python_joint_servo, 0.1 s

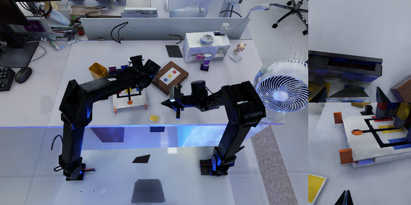R joints 11 103 36 23 -62 -43, 296 -84 54, 12 93 -34, 99 -13 1, 0. L joints -43 119 93 -32 -39 -46, 435 38 98, 69 17 -70, 25 -97 0, 51. Camera -121 -16 832, 48 -2 -88, -3 -100 1
right.servo_j([0.194, 1.793, 0.628, 0.400, -1.090, -0.754])
right.gripper.move(0.000)
left.servo_j([-0.753, 2.073, 1.620, -0.554, -0.685, -0.800])
left.gripper.move(0.051)

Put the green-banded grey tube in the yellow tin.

left.servo_j([-0.755, 2.079, 1.627, -0.564, -0.690, -0.811])
left.gripper.move(0.041)
